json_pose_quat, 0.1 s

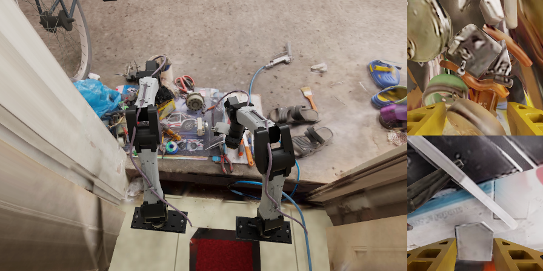R 358 -73 29, -1 0 -100, 97 -26 -1, 28. L 519 276 73, 29 -3 -96, 55 -81 19, 51. Camera -132 33 924, 50 3 -87, 9 -100 2
{"right": {"position": [0.358, -0.073, 0.029], "rotation": [0.001, -0.793, -0.609, 0.004], "gripper": 0.028}, "left": {"position": [0.519, 0.276, 0.073], "rotation": [0.058, 0.941, 0.303, 0.137], "gripper": 0.051}}

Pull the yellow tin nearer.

{"right": {"position": [0.363, -0.066, 0.044], "rotation": [-0.004, -0.793, -0.609, -0.017], "gripper": 0.000}, "left": {"position": [0.519, 0.270, 0.107], "rotation": [0.095, 0.933, 0.308, 0.158], "gripper": 0.063}}
